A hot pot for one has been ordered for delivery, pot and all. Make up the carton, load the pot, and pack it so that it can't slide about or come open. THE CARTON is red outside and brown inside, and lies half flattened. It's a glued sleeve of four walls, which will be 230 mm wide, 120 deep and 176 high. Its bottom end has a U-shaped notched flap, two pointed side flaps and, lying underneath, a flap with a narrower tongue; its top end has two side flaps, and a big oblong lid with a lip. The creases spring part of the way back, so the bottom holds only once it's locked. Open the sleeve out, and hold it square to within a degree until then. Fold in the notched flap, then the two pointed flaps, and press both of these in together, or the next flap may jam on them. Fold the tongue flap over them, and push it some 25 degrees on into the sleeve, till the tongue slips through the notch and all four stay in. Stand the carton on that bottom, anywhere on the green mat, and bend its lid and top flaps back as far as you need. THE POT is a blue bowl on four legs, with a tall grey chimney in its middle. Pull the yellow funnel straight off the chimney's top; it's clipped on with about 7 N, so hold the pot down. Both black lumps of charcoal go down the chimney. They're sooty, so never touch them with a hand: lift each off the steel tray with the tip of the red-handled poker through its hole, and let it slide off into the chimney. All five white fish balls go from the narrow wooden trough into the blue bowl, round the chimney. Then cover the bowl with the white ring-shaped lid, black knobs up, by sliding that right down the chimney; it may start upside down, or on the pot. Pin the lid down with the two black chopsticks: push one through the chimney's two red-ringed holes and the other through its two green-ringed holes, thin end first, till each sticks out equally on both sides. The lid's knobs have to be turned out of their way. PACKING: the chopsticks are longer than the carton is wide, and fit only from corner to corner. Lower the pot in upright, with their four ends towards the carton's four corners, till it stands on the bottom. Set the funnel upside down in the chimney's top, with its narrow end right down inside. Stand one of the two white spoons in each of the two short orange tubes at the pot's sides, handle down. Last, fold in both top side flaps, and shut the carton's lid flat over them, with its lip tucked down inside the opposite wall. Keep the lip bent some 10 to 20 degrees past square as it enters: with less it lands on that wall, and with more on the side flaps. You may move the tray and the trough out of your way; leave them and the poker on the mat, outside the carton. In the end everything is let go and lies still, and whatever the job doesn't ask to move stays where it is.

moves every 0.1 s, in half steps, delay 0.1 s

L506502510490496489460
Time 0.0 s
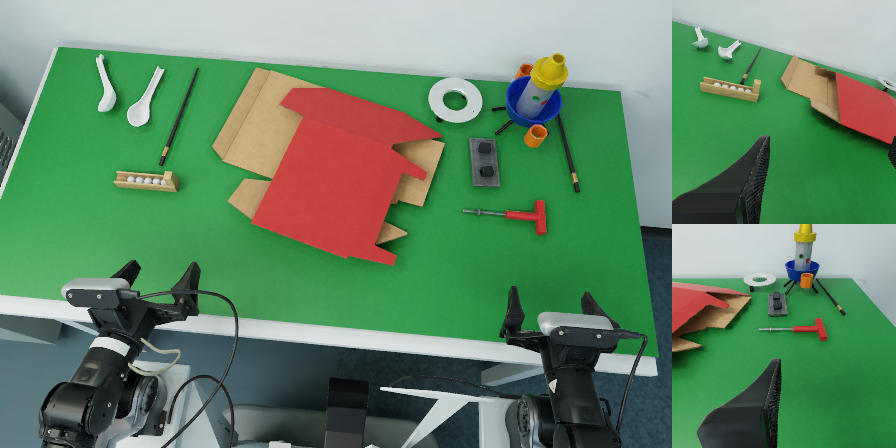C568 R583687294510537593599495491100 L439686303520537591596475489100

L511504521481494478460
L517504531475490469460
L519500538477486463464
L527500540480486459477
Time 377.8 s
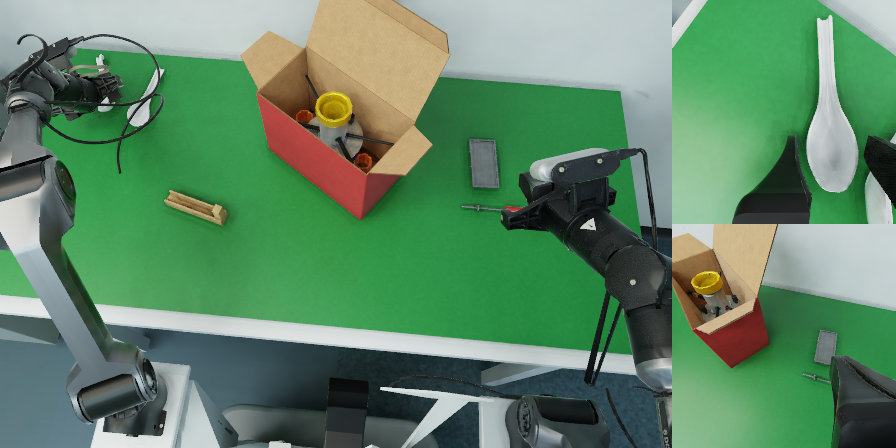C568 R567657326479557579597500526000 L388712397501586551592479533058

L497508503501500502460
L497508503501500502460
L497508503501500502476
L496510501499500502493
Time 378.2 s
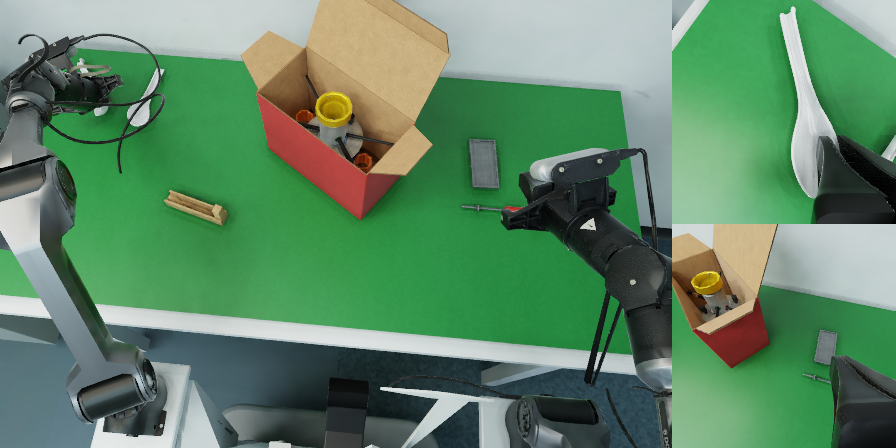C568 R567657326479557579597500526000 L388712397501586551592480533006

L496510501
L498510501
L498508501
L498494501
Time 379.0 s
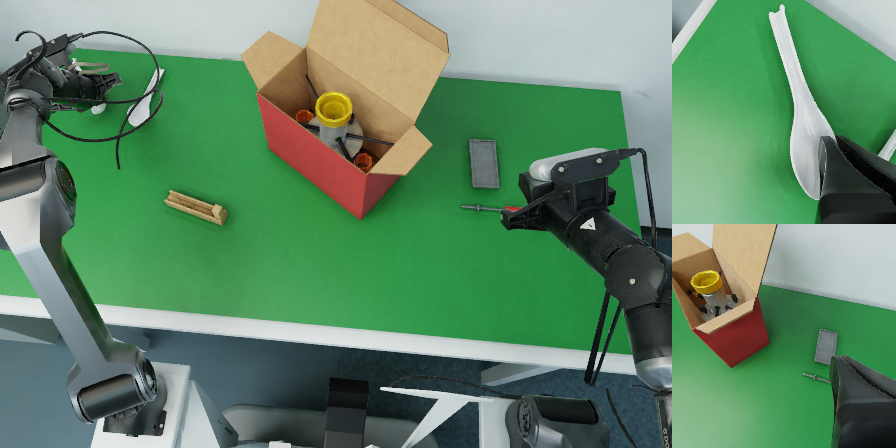C568 R567657327478557579597500526000 L388710397500586550593481532005

L500480500
L498492499
hold
hold
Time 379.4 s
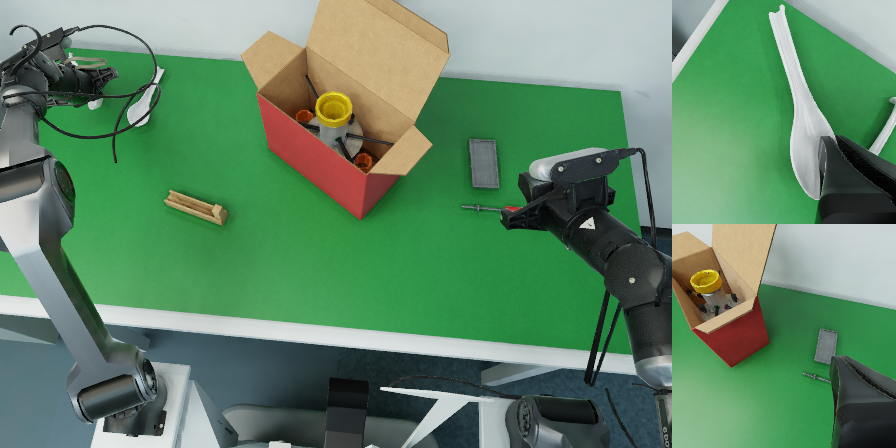C568 R567657327478558579597500526000 L388707397500586551593481532005

hold
hold
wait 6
L502500478490492508497
L504500453479486515497
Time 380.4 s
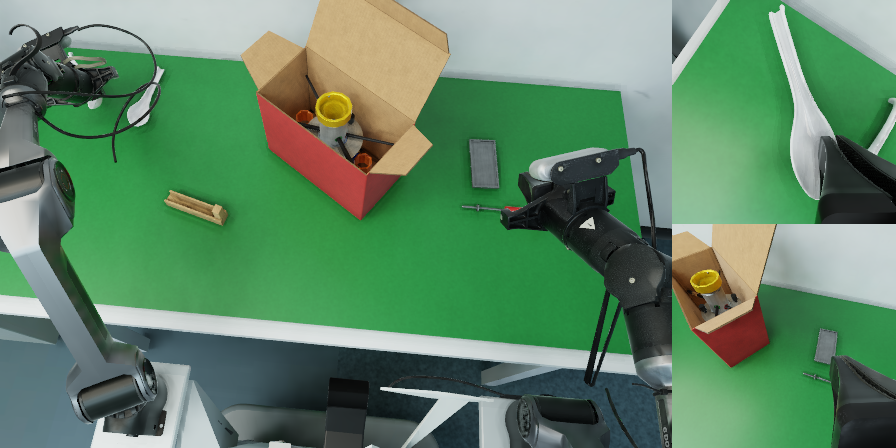C568 R567657327478558579597500526000 L388706397500586551593481533005

L507502436471482523497
L511508426467480524497
L512514424467480524497
L510516422465478524497
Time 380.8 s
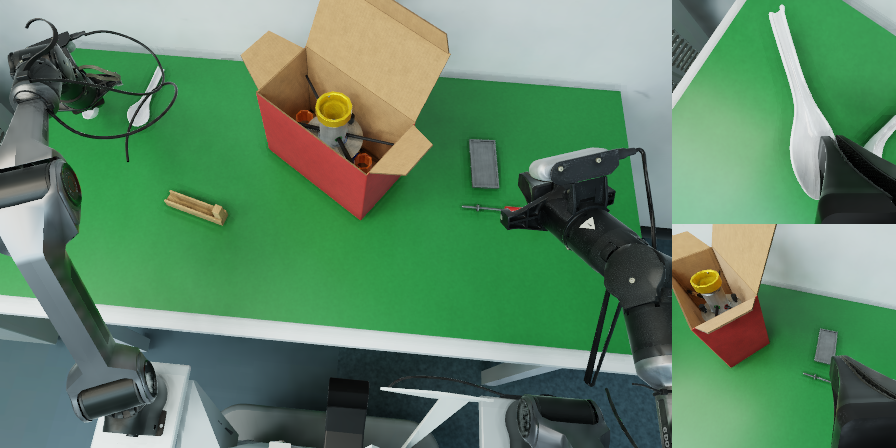C568 R567657327478558579597500526000 L389704388484591538590498543005

L508518423464478526497
L508520423464478526497
L506524421464478526497
L506526421464478526497
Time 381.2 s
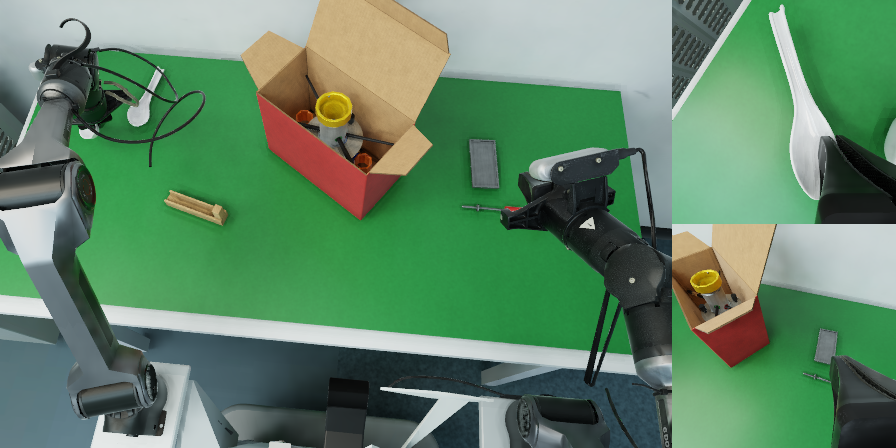C568 R567657327478558579597500526000 L390706377468593518583519552005

L506538439474484520497
L503548459482490512497
L500548475488496505497
L500542484491498502497
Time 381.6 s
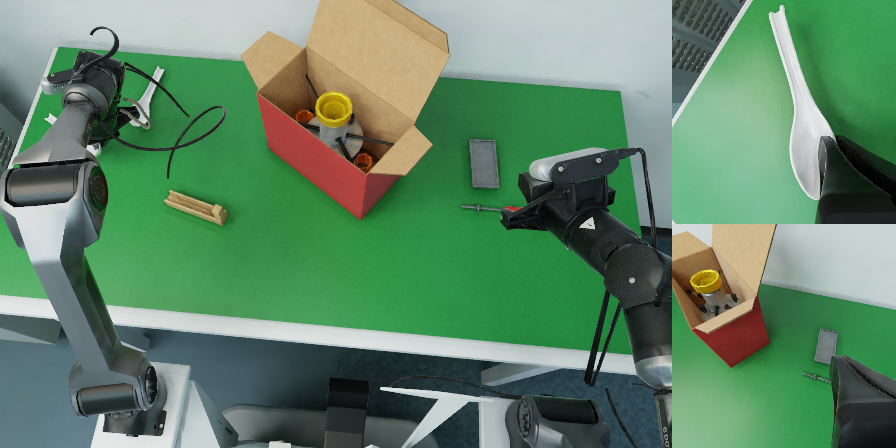C568 R567657327478558579597500526000 L391709369458591504576533556005

L502530492
L503524495
L503520495496502501514
L503518495496502501513
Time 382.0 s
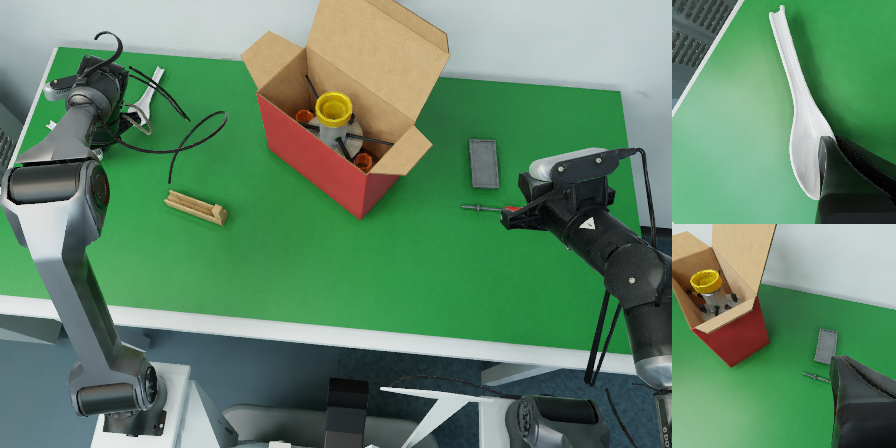C568 R567657327478558579597500526000 L391711368457590502575534556006

L503520495496502501509
L503520495
L505520495
L504520493
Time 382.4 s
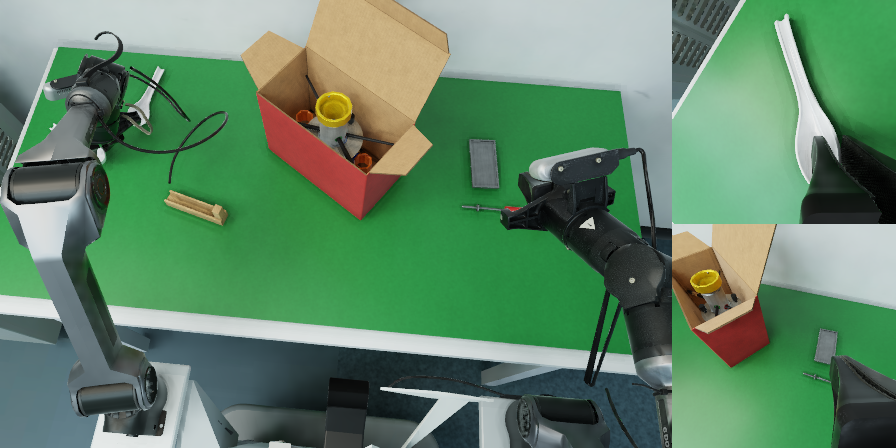C568 R567657327478558579597500526000 L391711368457590503575534556016

L510492492
L515462491
L520436493
L522420494
L519448492
L514480493
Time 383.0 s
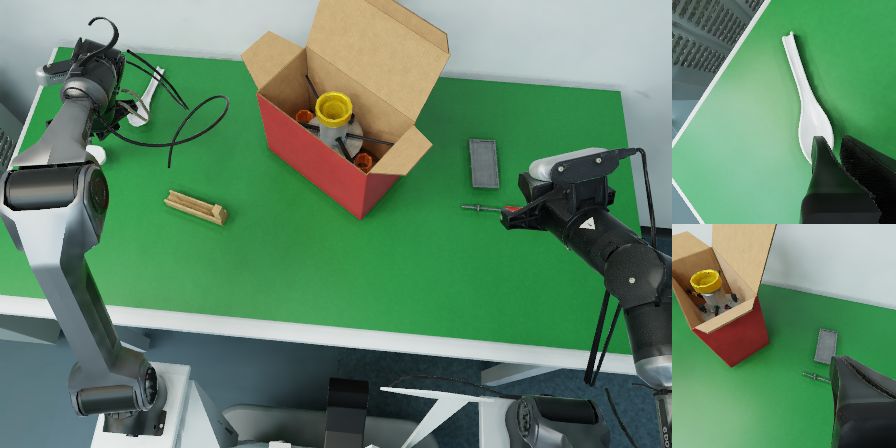C568 R567657327478558579597500526000 L392700368456590504575535556016

L510504492495500497500
L510510494495502497500
L510510494495502497500
L507510496
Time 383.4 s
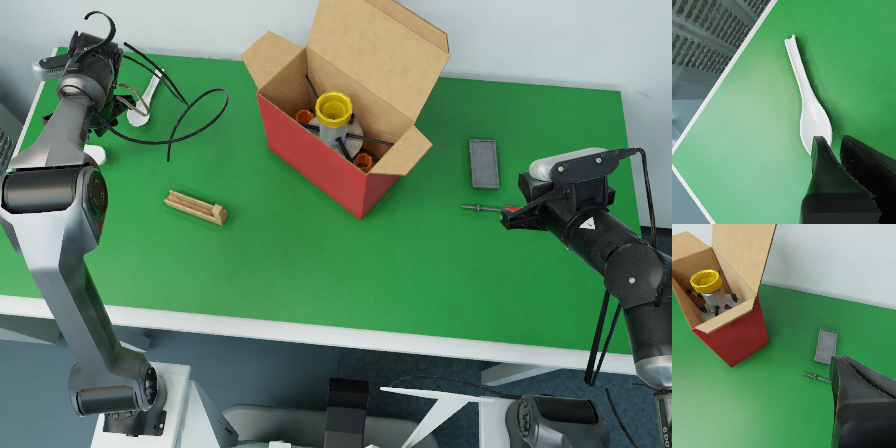C568 R567657327478558579597500526000 L393698368456590504576535555016

L507510496
L507510496
L507510496
L507510496
L507508496
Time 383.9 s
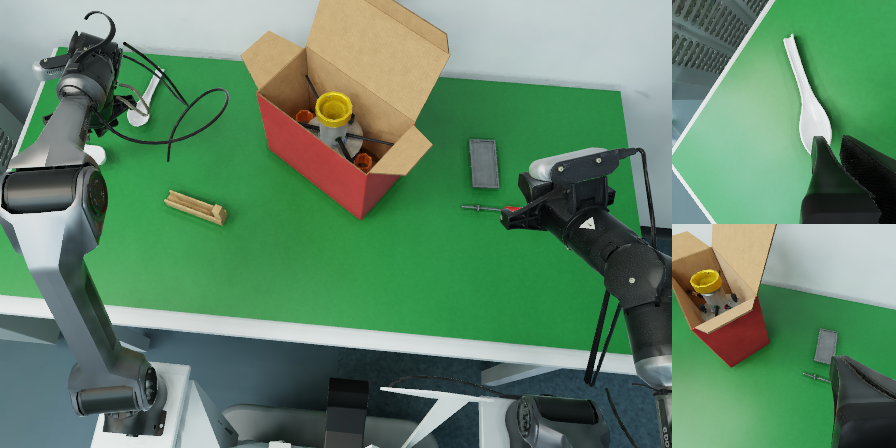C568 R567657327478558579597500526000 L393698368456590503576535555016

L505508497
L503506497
L502506499
L502506499
L501506498
L502506499
L502506499
L501506498
L501506498
L501506498
L501506498
L501506498
L501506498
L501506498
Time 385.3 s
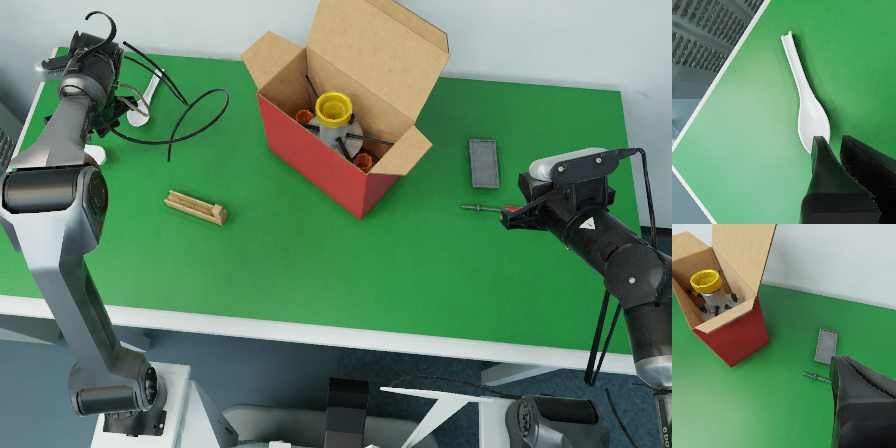C568 R567657327478558579597500526000 L394698368457590503576535554016

L501504498
hold
hold
hold
L501498496493514504540
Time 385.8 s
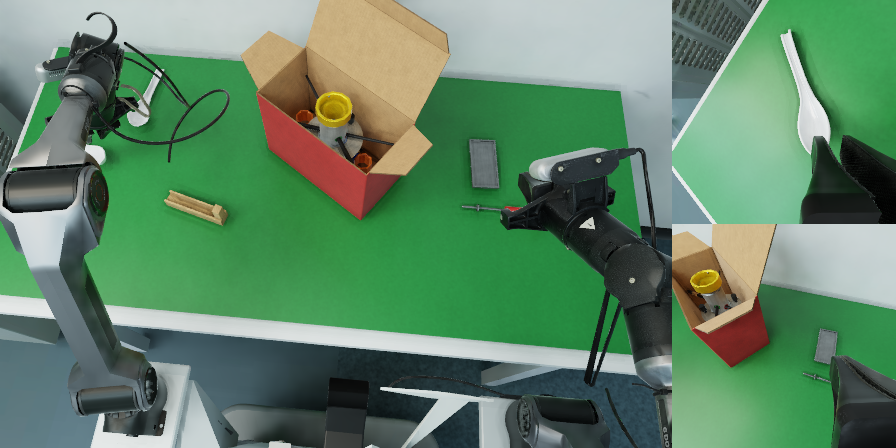C568 R567657327478558579597500526000 L394699368457590502576535554016

L500496494486528507540
L498496493481540508529
L493490494481544509510
L493486496483546510500
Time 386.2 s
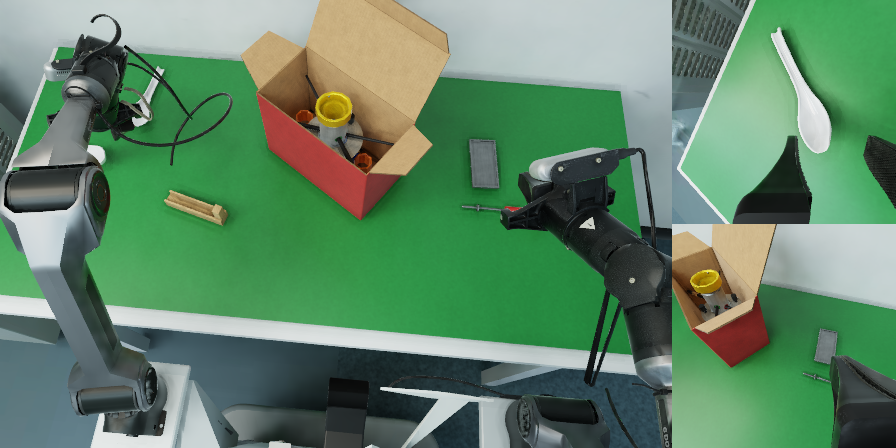C568 R567657327478558579597500526000 L394700366456590501583540540058

L492482500485548510500
L494484500484548512500
L493484504486548513500
L493484504487548511500
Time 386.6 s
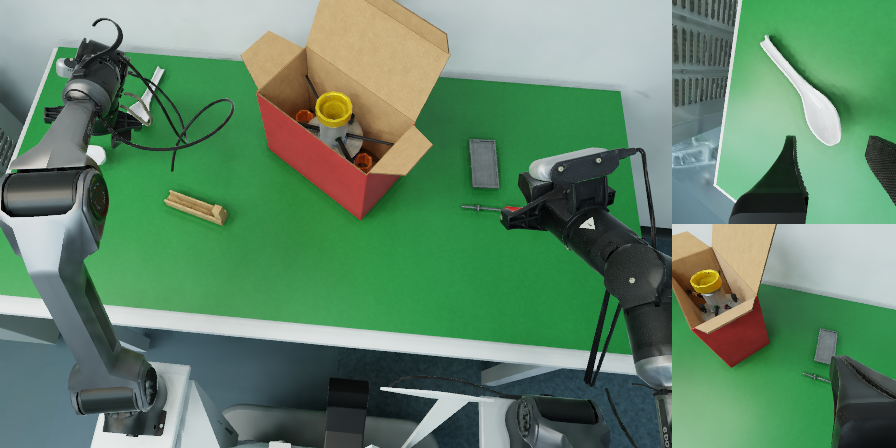C568 R567657327478558579597500526000 L393699365453588501588546514060

L492484506485550510500
L492484506485550510500
L492486506485548510500
L493486504485548510500
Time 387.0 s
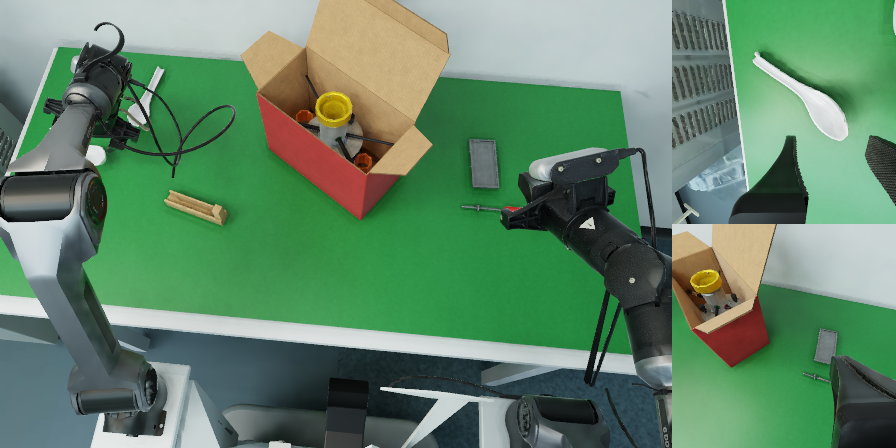C568 R567657327478558579597500526000 L393698364451587504586549486060

L492486506484548512500
L492488506484548512500
L494488507484548512500
L494488507485548510500
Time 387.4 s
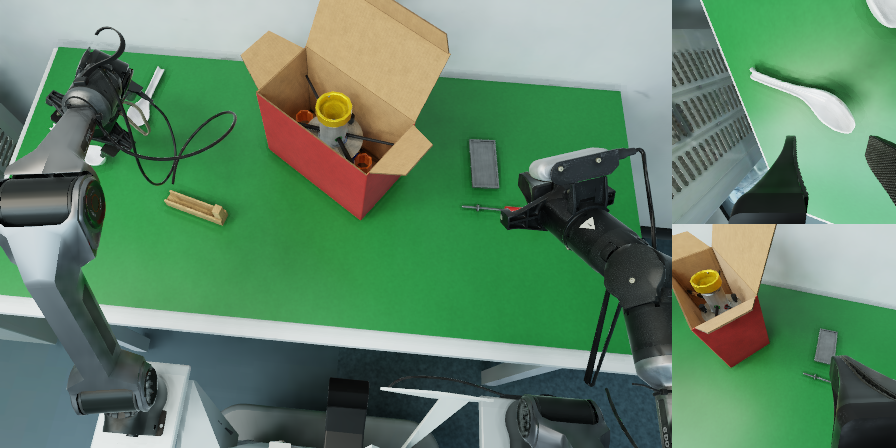C568 R567657327478558579597500526000 L392697364449585507577550460060

L494488507485548510500
L494488507484548512500
L492488506484548512500
L492488506484548512500
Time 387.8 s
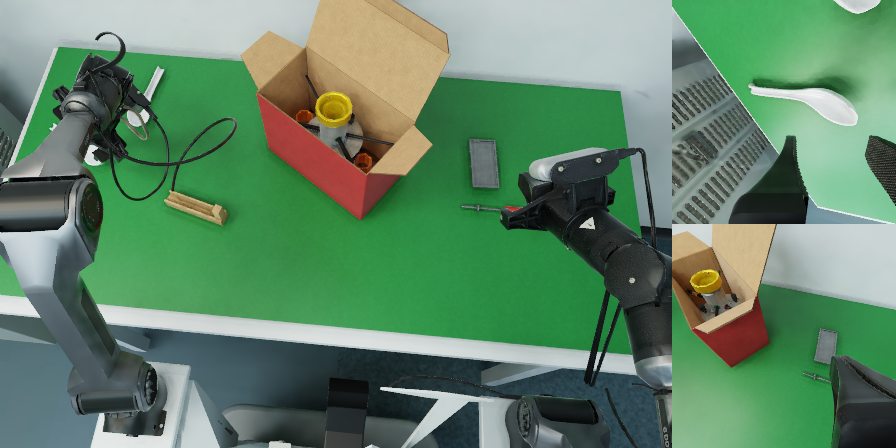C568 R567657327478558579597500526000 L391697364448585510564547440060

L494486509484550512500
L494486509484548512500
L494488507484548512500
L494488507484548512500
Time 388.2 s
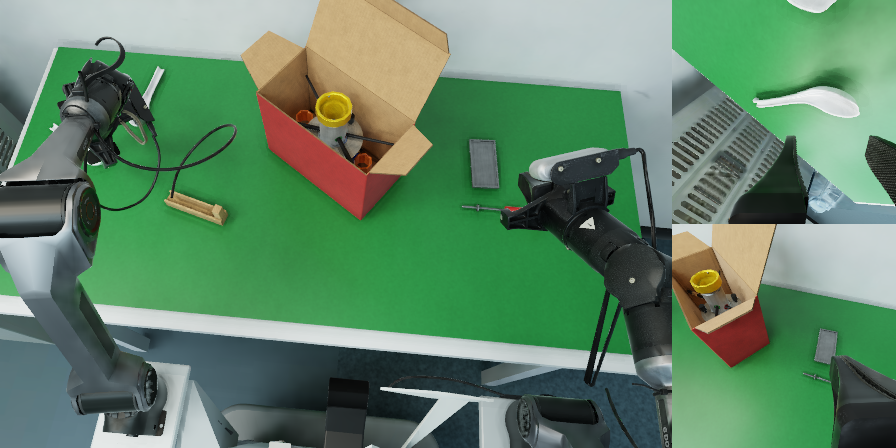C568 R567657327478558579597500526000 L391696364446583515541541419060

L494488507482548512500
L492488506482546512500
L492488506482546514500
L493488504484546514500
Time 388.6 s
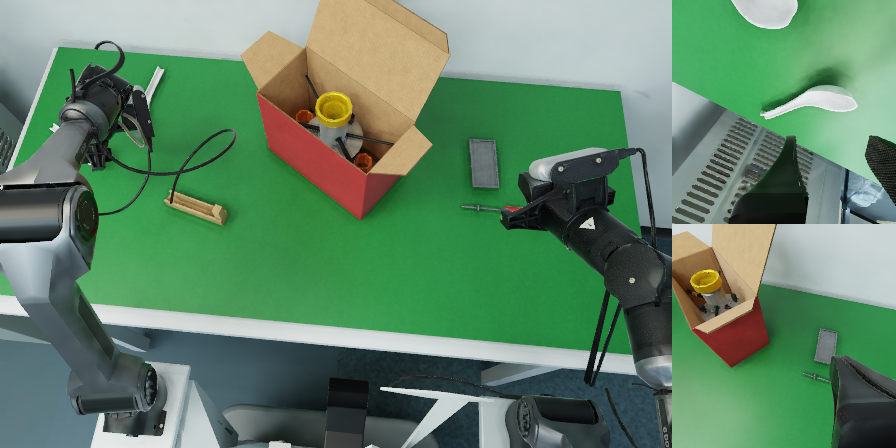C568 R567657327478558579597500526000 L391696365447583519517532407060

L495488505484548514500
L495488505484548514500
L495490505484548514500
L495490505482546514500
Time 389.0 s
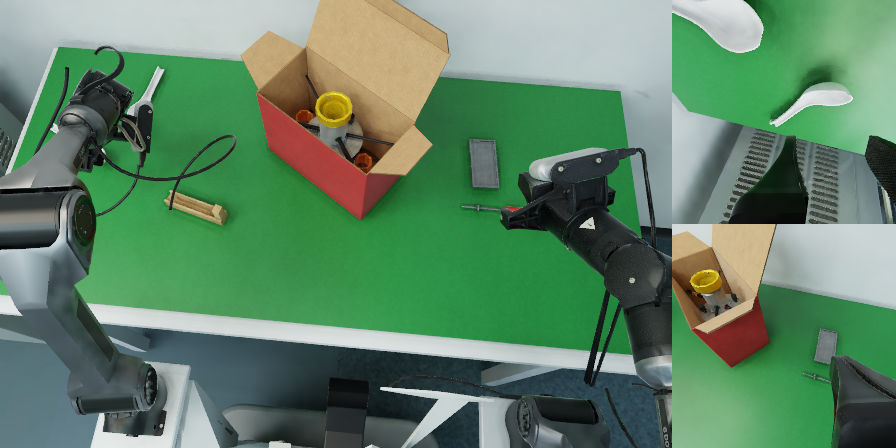C568 R567657327478558579597500526000 L391696365447582523492522403060

L495490505482546514500
L495490505482546514500
L495490503484546514500
L493490502491532510500
